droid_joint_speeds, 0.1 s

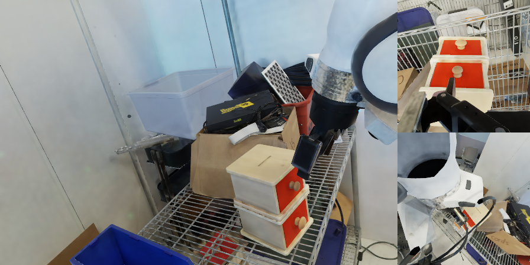R joints -13 -7 -1 -149 -1 163 -7, 512 -129 275, 35 -9 -93, 14 99 -4, 88. Camera 336 336 580, 65 -67 -36, -76 -61 -25

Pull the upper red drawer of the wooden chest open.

[-0.11, 0.17, 0.02, 0.03, 0.11, 0.22, -0.16, 0.00]
